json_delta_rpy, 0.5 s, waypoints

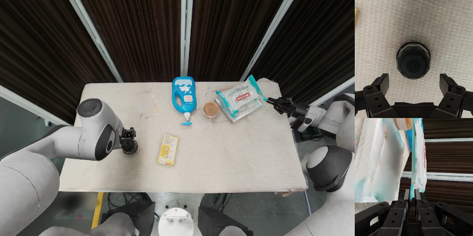R 656 -415 119, 45 86 -24, 11 21 97, 6. L 379 278 131, -3 -1 -100, -33 94 0, 69. Camera 205 12 908, 37 4 -93, 10 -99 0

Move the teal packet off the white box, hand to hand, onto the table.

{"right": {"position": {"x": -26.1, "y": 99.3, "z": 71.6}, "rotation": {"roll": 6.6, "pitch": 2.6, "yaw": 0.6}, "grip": 0.00}, "left": {"position": {"x": 16.9, "y": -12.1, "z": 39.7}, "rotation": {"roll": -5.1, "pitch": 10.1, "yaw": 38.9}, "grip": 0.71}}
